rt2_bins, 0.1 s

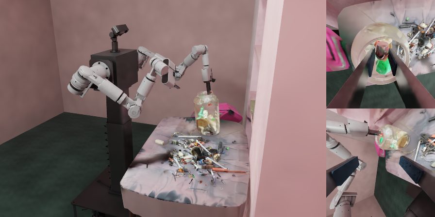R 415 68 446, 20 83 -52, 15 -55 -82, 85. L 570 336 306, 18 -13 -98, -3 -99 12, 25. Camera 950 -1676 919, -32 88 -34, 94 34 0

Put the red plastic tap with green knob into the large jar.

0 128 128 128 128 128 128 21 127 127 123 128 128 128 197
